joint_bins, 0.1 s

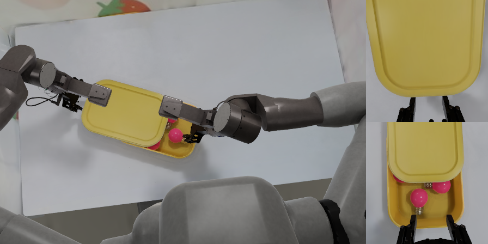R joints 66 45 -91 -130 108 56 -48, 269 -20 102, 18 34 -92, 87 -49 -1, 51. L joints -101 52 127 -88 -16 -2 -62, 418 275 63, -7 -13 -99, -88 48 0, 46. Camera 110 32 1080, 18 -4 -98, -20 -98 0

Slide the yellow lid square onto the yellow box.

138 134 122 128 120 132 147 191 128 128 128 127 128 130 128 162
